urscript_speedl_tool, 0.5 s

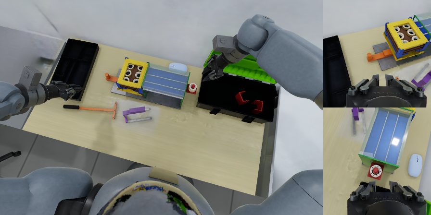R 183 722 375, -30 95 2, -2 -3 100, 31. L -345 716 320, 33 82 47, 82 -1 -57, 15. Camera 948, 0 95 31, 100 0 0

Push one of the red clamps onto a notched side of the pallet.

speedl(in_tool([-0.116, -0.003, -0.028, 0.04, -0.15, -0.10]), a=5) # right
rq_move(178) # right
speedl(in_tool([0.000, 0.000, 0.000, 0.00, 0.00, 0.00]), a=5) # left
rq_move(217) # left
